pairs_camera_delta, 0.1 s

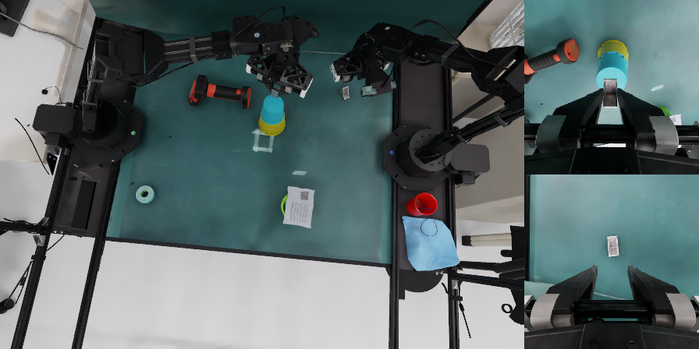R 265 -281 953, -1 23 97, -96 26 -7, 42. L 36 -215 824, -3 25 97, 90 44 -9, 18. Camera 949, 1 -23 -97

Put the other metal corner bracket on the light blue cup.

R: position x=+0 y=+0 z=+0 rotation rx=+0.1 ry=-0.1 rz=+0.1 grip=-1 | L: position x=+1 y=-1 z=+6 rotation rx=+0.1 ry=+0.2 rz=-0.1 grip=-18
